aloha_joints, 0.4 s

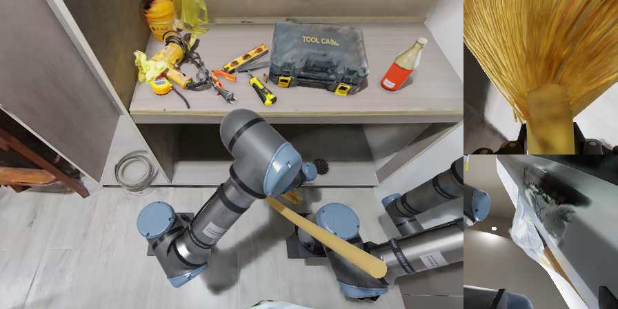R joints -164 -139 -132 -107 78 -18, -170 -362 -294, -46 84 29, -87 -35 -34, 88. L joints -142 -135 -112 -47 123 -2, 289 -73 -472, 22 60 -77, -78 -36 -51, 45. Camera -193 35 622, 50 1 -87, 1 -100 -1
[-2.487, -2.359, -1.947, -0.829, 2.144, -0.040, 0.51, -2.859, -2.420, -2.309, -1.862, 1.368, -0.305, 1.00]

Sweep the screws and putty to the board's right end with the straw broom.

[-2.506, -2.419, -1.834, -0.904, 2.147, -0.041, 0.06, -2.859, -2.420, -2.309, -1.862, 1.368, -0.305, 1.00]
